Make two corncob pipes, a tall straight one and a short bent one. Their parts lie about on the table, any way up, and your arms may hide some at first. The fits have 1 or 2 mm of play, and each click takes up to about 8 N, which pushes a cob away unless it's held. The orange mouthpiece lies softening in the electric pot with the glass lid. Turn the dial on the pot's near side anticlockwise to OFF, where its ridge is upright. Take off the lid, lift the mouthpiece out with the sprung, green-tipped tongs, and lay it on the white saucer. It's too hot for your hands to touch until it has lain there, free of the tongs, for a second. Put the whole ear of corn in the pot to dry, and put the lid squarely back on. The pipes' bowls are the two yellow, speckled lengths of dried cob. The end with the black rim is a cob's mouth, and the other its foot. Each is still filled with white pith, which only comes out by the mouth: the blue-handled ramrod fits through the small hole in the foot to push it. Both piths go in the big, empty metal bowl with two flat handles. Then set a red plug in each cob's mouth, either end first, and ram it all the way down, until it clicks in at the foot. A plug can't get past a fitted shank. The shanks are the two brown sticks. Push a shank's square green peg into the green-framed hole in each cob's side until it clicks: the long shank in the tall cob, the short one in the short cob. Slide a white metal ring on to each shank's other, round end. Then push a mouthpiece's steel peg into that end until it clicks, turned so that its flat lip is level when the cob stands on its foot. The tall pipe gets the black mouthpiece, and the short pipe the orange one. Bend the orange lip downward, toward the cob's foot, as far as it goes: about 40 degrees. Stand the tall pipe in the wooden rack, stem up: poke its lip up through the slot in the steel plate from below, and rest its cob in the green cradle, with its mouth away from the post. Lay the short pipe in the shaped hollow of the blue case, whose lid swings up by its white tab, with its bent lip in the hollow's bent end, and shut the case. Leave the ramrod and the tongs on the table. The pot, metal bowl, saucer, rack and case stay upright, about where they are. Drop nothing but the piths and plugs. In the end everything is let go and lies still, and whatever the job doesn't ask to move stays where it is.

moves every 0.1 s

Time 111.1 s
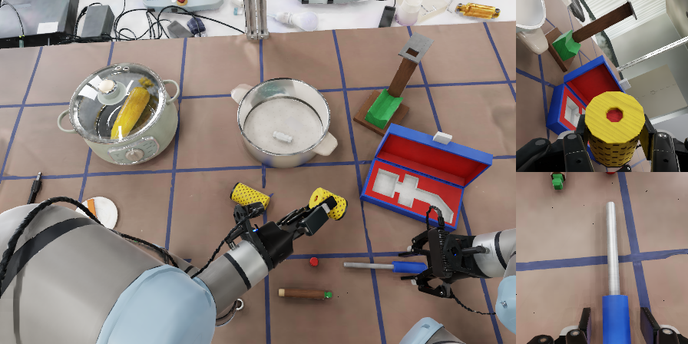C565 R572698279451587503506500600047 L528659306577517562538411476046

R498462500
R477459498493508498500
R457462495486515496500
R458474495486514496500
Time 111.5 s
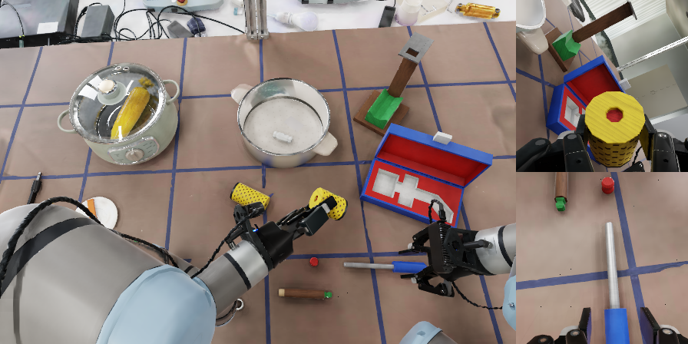C565 R570690279452588502509503600047 L528659306577517562538411476046

R466484496489511497500
R479491497493507498500 L484502505505506516490
R489496499497503499500 L468505509509511532490
R469498497490511497500 L452506513514518546490
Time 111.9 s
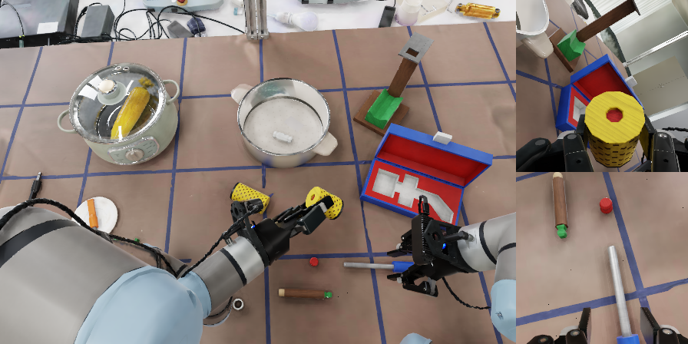C565 R562687278454589498519512598047 L525660308577524560547416472046

R445499494483518494500 L441507515516523554490
R423499492477527491500 L433508515517530555490
R407499490473532489500 L428508515517535555490
R399500489473536487500 L422508516517543549490
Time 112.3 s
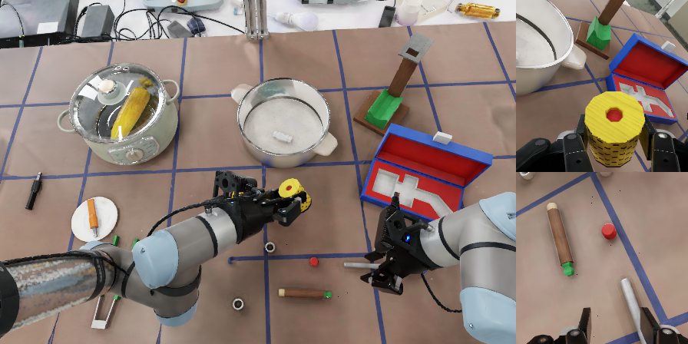C565 R549686277458590492534524591047 L512662312572547551569444454046

R394500488473538485500 L419508516516549545490
R415500490479530488500 L432506512512543534490
R410500489480532486500 L428504514513547526490
R432500491485524489500 L440501511511541517490
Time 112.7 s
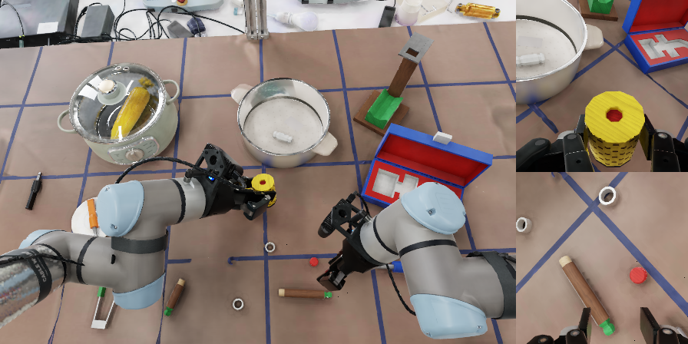C565 R525686274465592483562536570047 L495665316567567532561475425046

R426501491485527487500 L436501513512544512490
R446501494489519491500 L447500511510537507490
R436501493488524488500 L442500513513538501490
R452500495492518491500 L451499512512531498490
